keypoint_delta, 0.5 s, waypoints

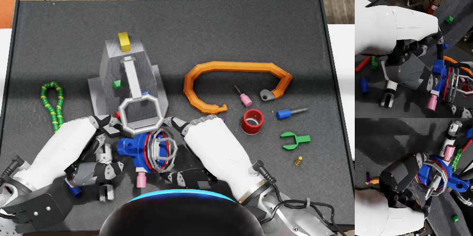R -3 758 293, -82 54 19, -17 -54 82, 71, tips 6 56 185, -4 144 181, -14 82 116, -32 84 115, -51 89 116. L -56 731 284, 90 41 14, 4 25 -97, 26, tips -3 -79 182, -12 -122 179, -21 -81 116, -38 -83 114, -56 -87 113. Camera 861, 3 91 42, 100 -3 0

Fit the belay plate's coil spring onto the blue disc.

R497503501493476537508526462t500499500i500500500m500500500 L501500500498493524500506474t500500500i500500500
